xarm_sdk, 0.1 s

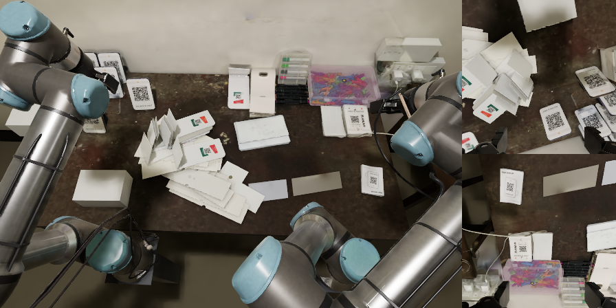R 368 -421 423, 48 -3 -88, 1 100 -2, 87. L 431 403 422, 32 0 -95, 25 96 9, 88. Camera -107 -8 1055, 46 3 -89, 4 -100 -1
right.set_servo_cartesian([368.4, -421.5, 423.1, -178.6, 28.9, 179.9])
right.set_gripper_position(847)
left.set_servo_cartesian([430.7, 403.3, 422.4, 174.7, 17.8, 163.7])
left.set_gripper_position(850)

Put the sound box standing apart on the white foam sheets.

left.set_servo_cartesian([512.6, 395.4, 413.5, 176.8, 7.5, 147.2])
